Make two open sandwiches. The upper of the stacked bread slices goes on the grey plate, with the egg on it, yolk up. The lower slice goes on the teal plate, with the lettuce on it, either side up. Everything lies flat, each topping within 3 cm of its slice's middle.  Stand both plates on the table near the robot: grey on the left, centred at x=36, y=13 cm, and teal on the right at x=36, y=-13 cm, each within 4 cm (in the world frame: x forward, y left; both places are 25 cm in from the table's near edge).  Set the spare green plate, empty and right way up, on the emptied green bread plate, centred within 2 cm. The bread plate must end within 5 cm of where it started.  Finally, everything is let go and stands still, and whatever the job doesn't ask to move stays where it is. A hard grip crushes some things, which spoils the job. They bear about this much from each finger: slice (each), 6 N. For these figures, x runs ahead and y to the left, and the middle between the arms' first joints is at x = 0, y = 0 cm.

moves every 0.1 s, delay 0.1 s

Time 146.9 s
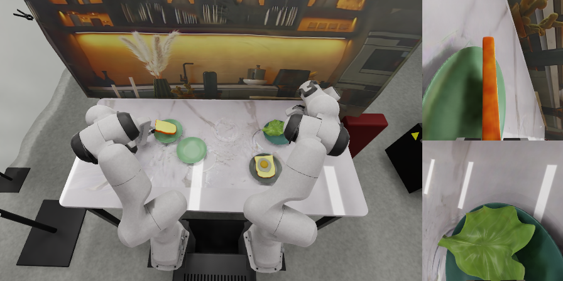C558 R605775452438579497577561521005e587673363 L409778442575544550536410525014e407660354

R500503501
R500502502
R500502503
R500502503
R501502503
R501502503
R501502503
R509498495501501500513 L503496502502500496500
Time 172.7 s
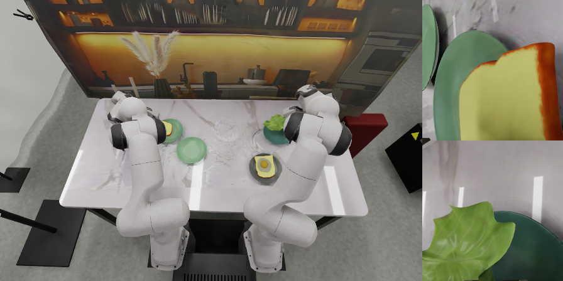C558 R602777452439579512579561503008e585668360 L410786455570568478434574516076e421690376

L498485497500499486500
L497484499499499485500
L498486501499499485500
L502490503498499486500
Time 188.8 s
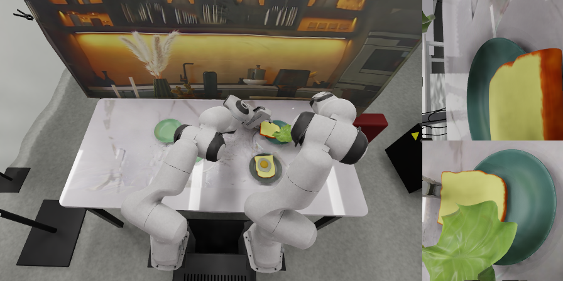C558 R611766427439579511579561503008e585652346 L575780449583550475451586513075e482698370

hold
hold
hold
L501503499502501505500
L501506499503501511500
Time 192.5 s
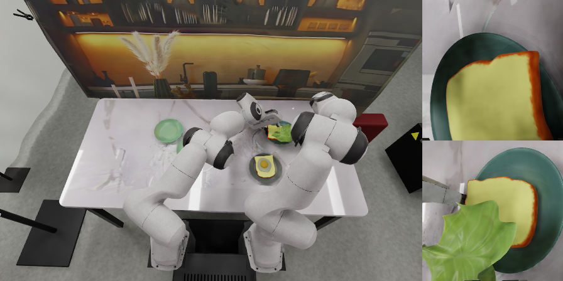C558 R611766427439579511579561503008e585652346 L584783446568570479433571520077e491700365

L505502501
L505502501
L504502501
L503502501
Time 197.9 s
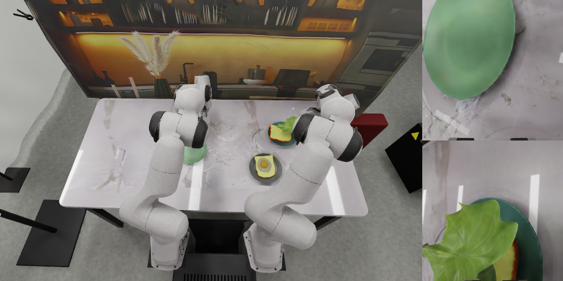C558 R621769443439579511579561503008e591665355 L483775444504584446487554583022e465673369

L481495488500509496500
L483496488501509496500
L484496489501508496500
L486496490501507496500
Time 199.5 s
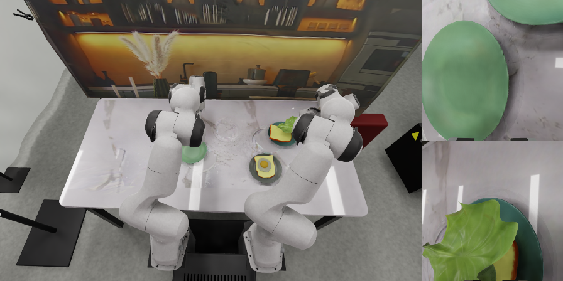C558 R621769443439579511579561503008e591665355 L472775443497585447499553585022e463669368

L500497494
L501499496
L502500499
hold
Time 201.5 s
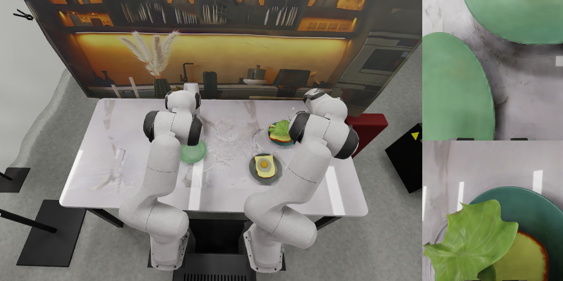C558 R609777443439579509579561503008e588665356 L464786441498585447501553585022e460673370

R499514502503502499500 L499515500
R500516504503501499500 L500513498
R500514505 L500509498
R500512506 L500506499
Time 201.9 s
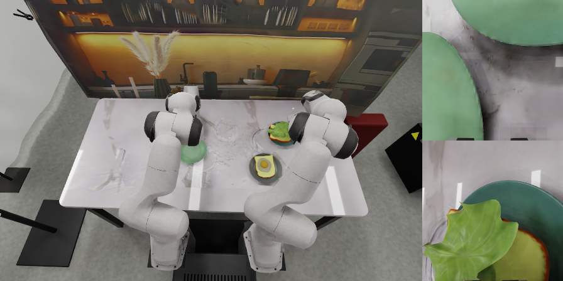C558 R608779442440579509580560502008e588665357 L464790441498585447501553585022e460675371

R501511506 L500505494
R501510506 L500504491
R501510506 L500504490
R501509505 L500503488
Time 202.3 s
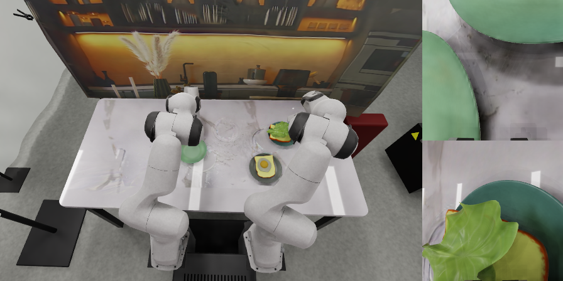C558 R608780442440579510580560502008e588665357 L464791440498585447501553585022e460675371

R501507504 L500501487
R501503504 L501499486
R501501503 L501498486
R502499503 L501497485
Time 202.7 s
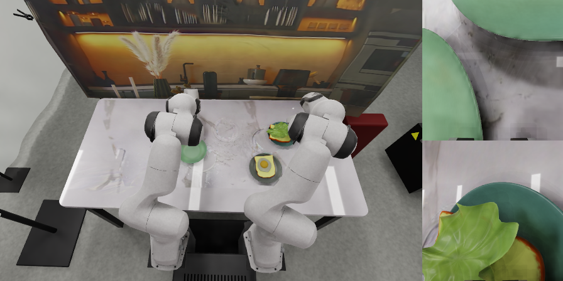C558 R608782443440579512580560503008e588667358 L463793438498584447501554584022e460675371

R502499502 L501497487
R502499502 L501497489
L501497491
L501497493
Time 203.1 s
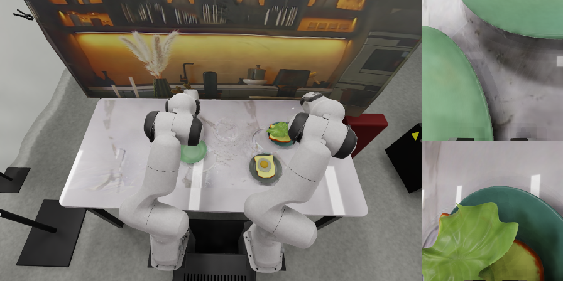C558 R608782444440579512580560503008e588667358 L463793436498585447501553585022e460673370

L501497494
L501497497
L500498499
hold
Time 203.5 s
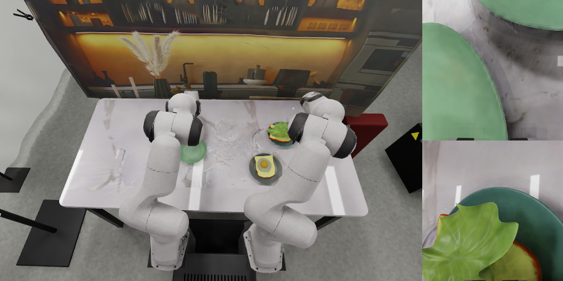C558 R608782444440579512580560503008e588667358 L464792434498585447502553584022e460671370

L499500501
hold
hold
hold
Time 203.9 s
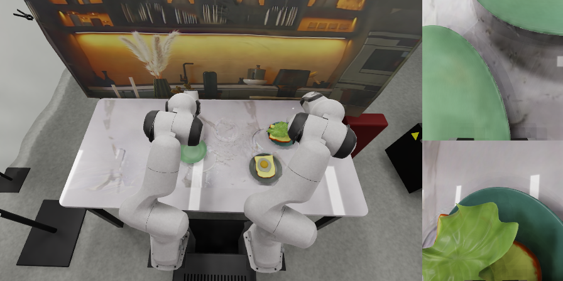C558 R608782444440579512580560503008e588667358 L463792434498585447502553585022e461671369

hold
hold
hold
hold
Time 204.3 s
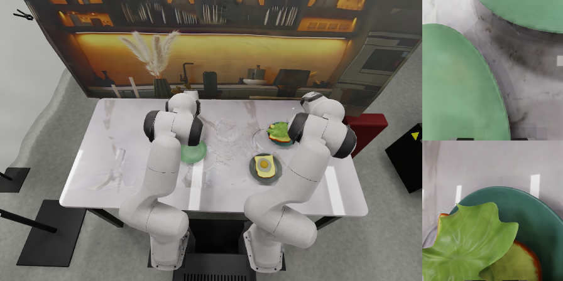C558 R608782444440579512580560503008e588667358 L464792434498585447502553585022e461671369

hold
L499501501500500500478
L499501501500500500478
L500501501500500500493
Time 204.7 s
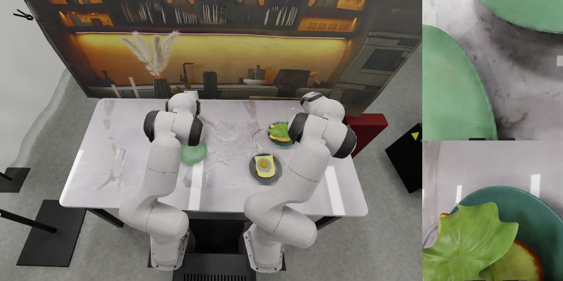C558 R608782444440579512580560503008e588667358 L464792434498585447502553585008e461671369

L500501501500500500493
L500501501500500500493
R502500498
R504500497
R505500497
R506499497
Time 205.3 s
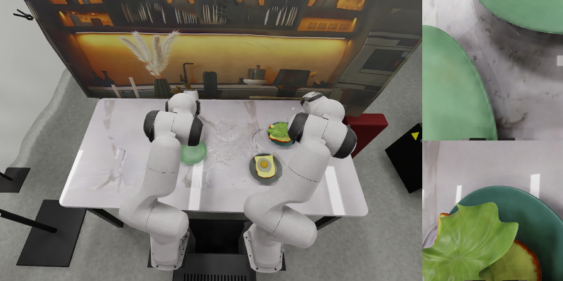C558 R609782443440579512580560503008e588667358 L464792434498585447502553585008e461671369

R505499497
R503499498
R502500498
hold
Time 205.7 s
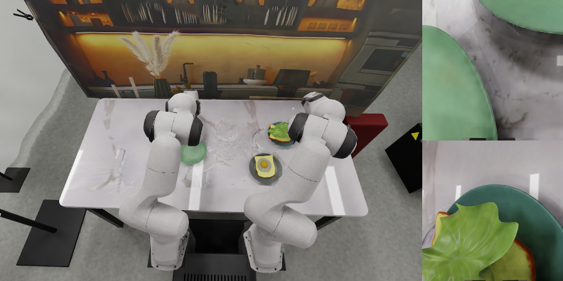C558 R610782443440579512580560502008e589667358 L464792434498585447502553585008e461671369

hold
hold
hold
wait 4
R499500500500499500515
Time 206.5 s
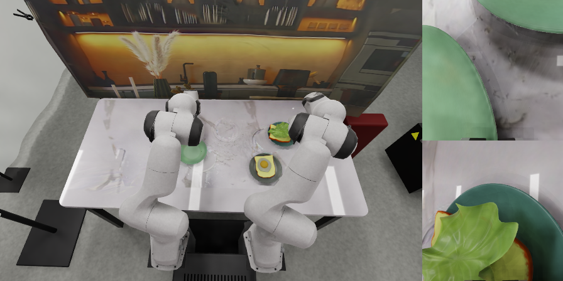C558 R610782442440579512580560503008e589667358 L464792434498585447502553585008e461671369

R499500500500500500515
R499500500500500500508
hold
hold
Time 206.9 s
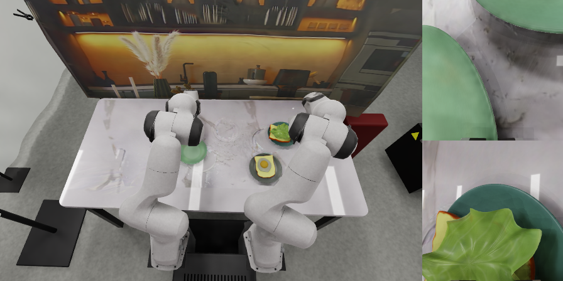C558 R610782443440579512580560503022e589667358 L464792434498585447502553585008e461671369

hold
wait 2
R504495499 L500498500497500500493
R508489498 L500495500495500500493
R513480498 L500492499492500500493
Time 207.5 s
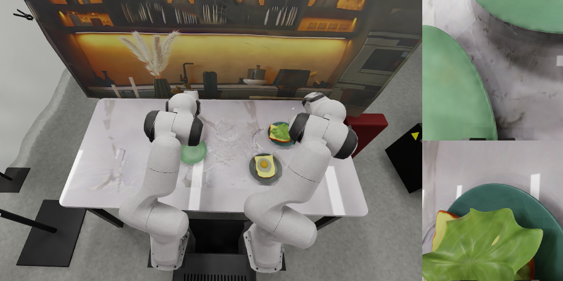C558 R610782442440579512580560503021e589667357 L464792435498585447502553585008e461672370

R516470498 L499489499490500500493
R515464498 L499487498488500500493
R513463497 L499486499486500500494
R509469497 L499486499485500501494
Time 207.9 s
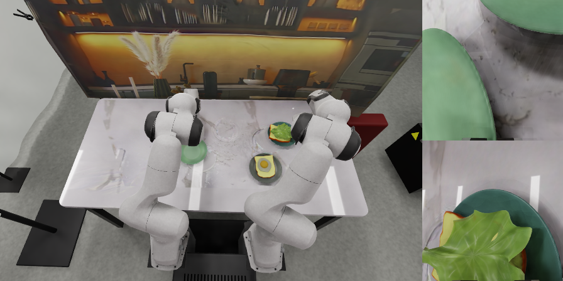C558 R615776442440579512580560504021e590665355 L464790434499580440502560580006e460674371

R506475497 L499486500485500501495
R503484498 L500485500484500501495
R501491498 L500482500484500501496
R500495498 L500475501483500501496
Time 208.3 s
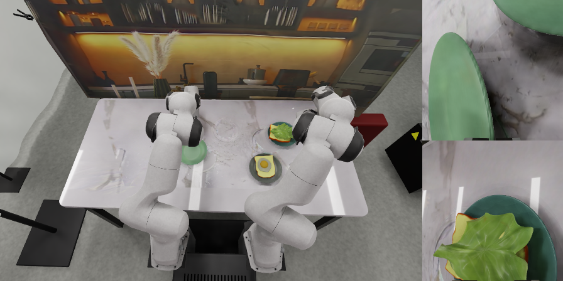C558 R617769442440579513580560505021e590662353 L464787434499571429502571571004e460680374

R500496498 L500469501482500501497
R500496498 L492461504485495501497
R500496498 L485456507488490502497
R501496499 L485463507492489502497
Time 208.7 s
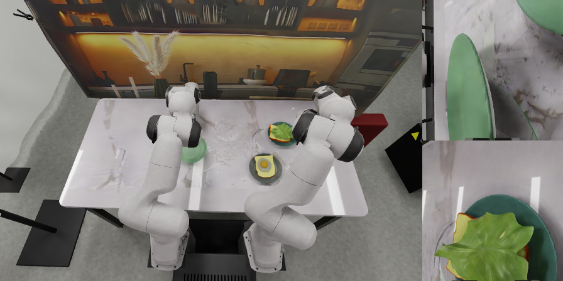C558 R617769441440579512580560504021e590662353 L463779434499559419502581559004e458686376

R500496499 L479467508494484501497
R499497500 L475472509495480500497
R499499501 L470478509495477500497
L467483510496475501497
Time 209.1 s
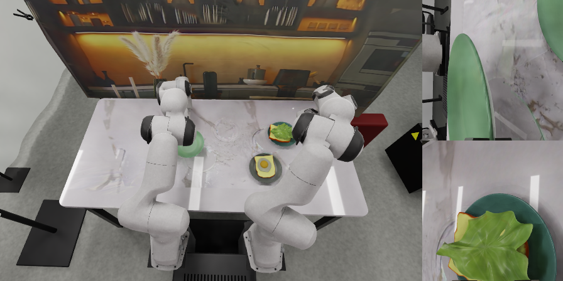C558 R617768441440579512580560503021e589661353 L456772437512556418493583556004e451687378

L465487510496475501497
L467490509495475501497
L468490509495476501497
L469491509495476500497
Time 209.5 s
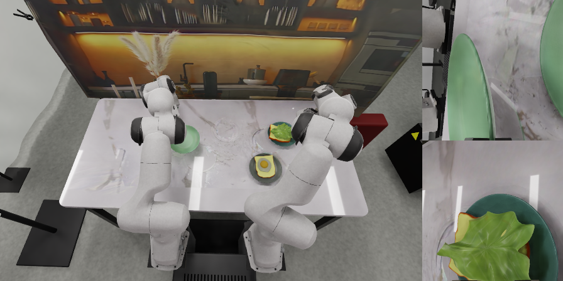C558 R617768441440579512580560503021e589661353 L445770441533556424480583552004e441689379

L469490510495476500497
L469490511495476500497
L468490511496476500497
L468491511496476500497
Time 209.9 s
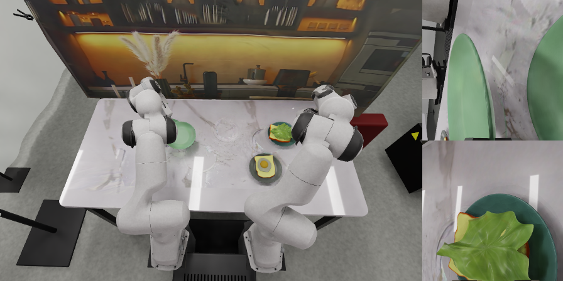C558 R617768441440579512580560503021e589661353 L435770445551554433469584544004e432691378

L468491512496475501497
L468493514497475501497
L468494514497475501497
L468496514497476500497
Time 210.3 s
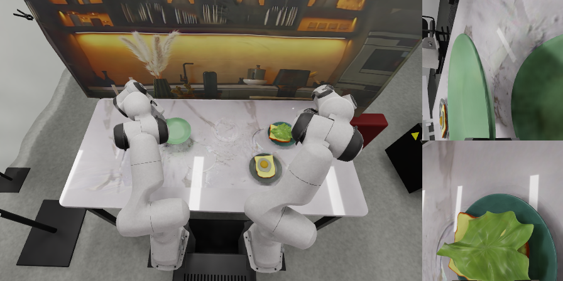C558 R617768441440579512580560503021e589661353 L424769449567553448460585534004e423692377

L470499513497477500497
L471503512497478500497
L476506511497480500497
L480508509497483500497
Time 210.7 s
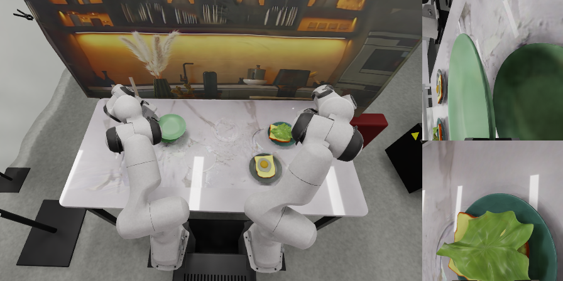C558 R617768441440579511580560503021e589661353 L414771453577552464453585524004e417693375

L487506507497487500497
L492504505497490500497
L497507504498493502497
L500510503499495504497
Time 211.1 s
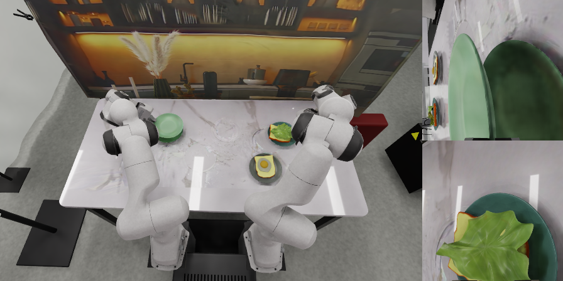C558 R617768441440579511580560503021e589661353 L409775455581552474451585518004e413695375

L502511501499497505497
L504510499499498505497
L504508498499499505497
L503506497499499505497
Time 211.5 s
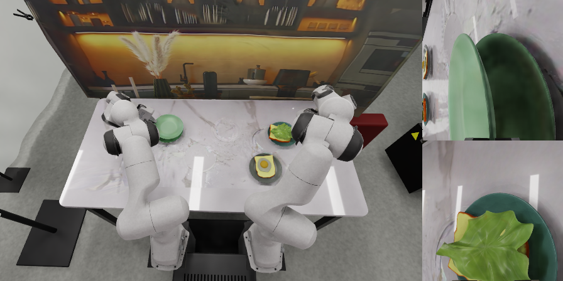C558 R617768441440579511580560503021e589661353 L408780456580556477447583517004e414696375

L502505496499500506497
L502502495499500504497
L502502494500501505497
L502502494500501505497
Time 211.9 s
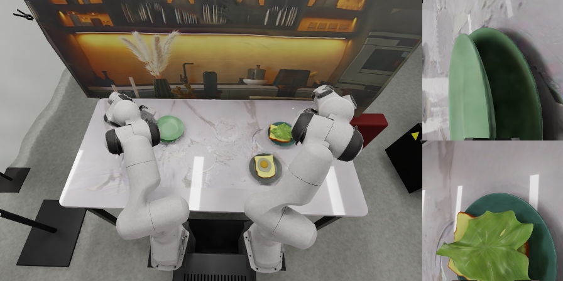C558 R617768441440579511580560503021e589661353 L409783457578559478444581517004e415696375

L502501494500501505497
L502498493499501504497
L502497493499501503497
L502497493
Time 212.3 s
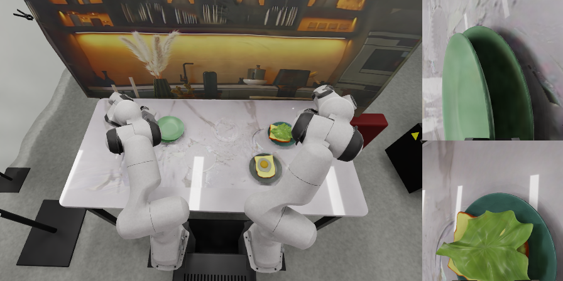C558 R617768441440579511580560503021e589661353 L409785457577561478442580517004e416696376

L502496493
L502496493
L501496493
L501496493
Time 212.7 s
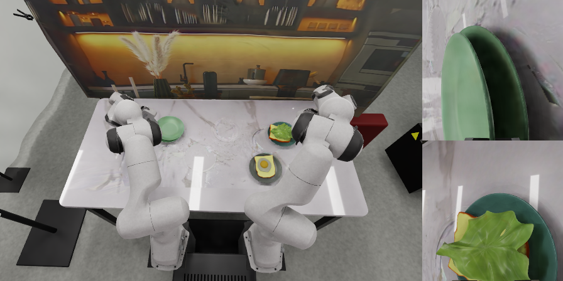C558 R617768441440579512580560503021e589661353 L409785457576562479441579517004e417695376

L501496494
L500498496
hold
hold
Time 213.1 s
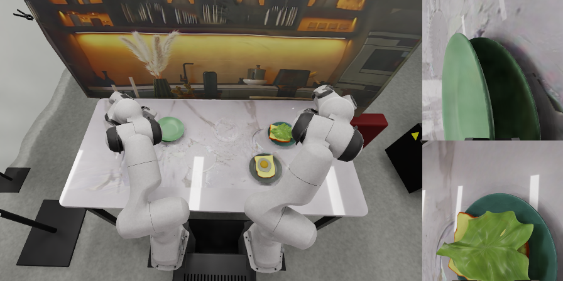C558 R617768441440579512580560503021e589661353 L409784455575562477440578517004e417692375

hold
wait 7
L500500502500500500515
L500500502500500500515
L500500502500500500514
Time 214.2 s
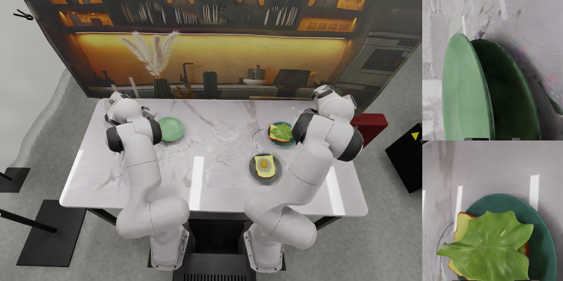C558 R617768441440579512580560503021e589661353 L409784455575562477440578517012e417692375

hold
hold
hold
hold
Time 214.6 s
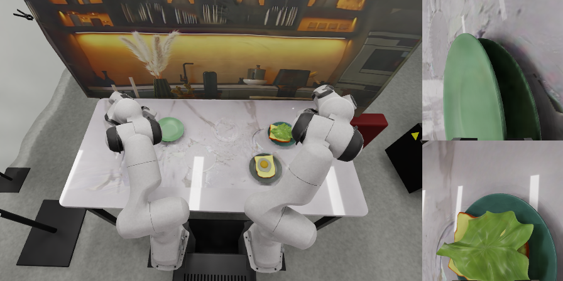C558 R617768441440579512580560503021e589662353 L409784455575562477440578517018e418692375

hold
L501505500502500506500
L501509500504500513500
L500510499505500518500
L500507495504501519500
L493499494503501515500
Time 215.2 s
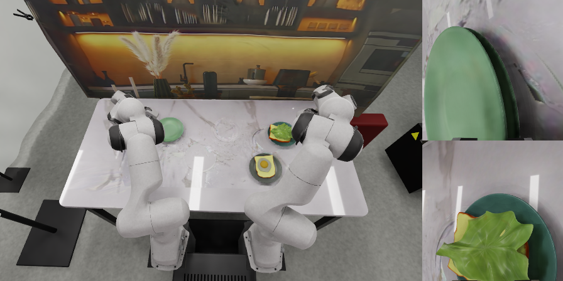C558 R617768441440579512580560503021e589662353 L408788458567571481431570520018e420691376

L485493493503500511500
L478476493502501507500
L474461493502502505500
L491459488502510505500
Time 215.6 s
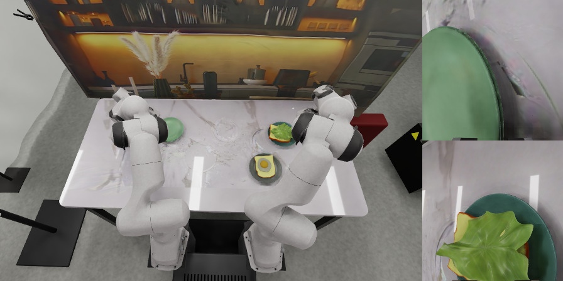C558 R617768441440579512580560503021e589662353 L405787459558579482424561523018e424687376

L510462481503517506500
L530472474503523507500
L542480469503526507500
L546487467504526508500
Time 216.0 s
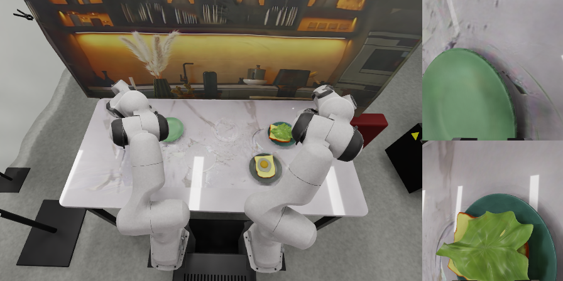C558 R617768441440579512580560503021e589662353 L406777458549584476425554538018e428679374

L544491465505526508500
L541493463507526508500
L538493461507526507500
L537493460508526507500
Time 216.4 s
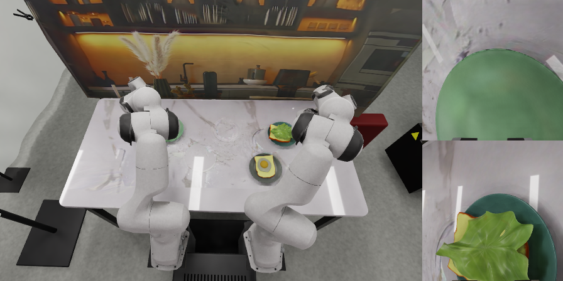C558 R617768441440579512580560503021e589662353 L420776453534589469434546560018e439670371

L537493460508526506500
L538493461508526506500
L538494461509526505500
L539494462509526504500
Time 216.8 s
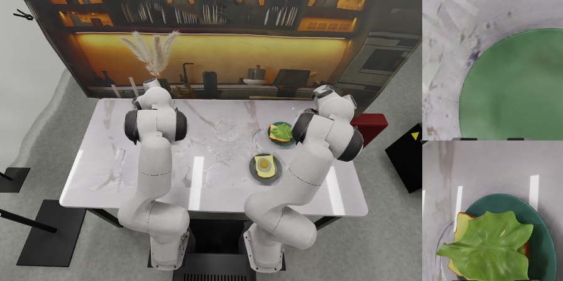C558 R617768441440579512580560503021e589662353 L431776446519593469450536579018e448661365

L539494462510526503500
L539494462510527502500
L539494462510527501500
L539494462510527501500
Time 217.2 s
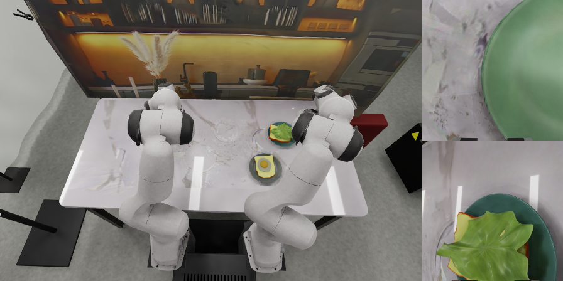C558 R617768441440579512580560503021e589662353 L443776440507597475473526593018e454654358

L539494463511527501500
L539494463511527500500
L539494463511527499500
L538494463510527498500
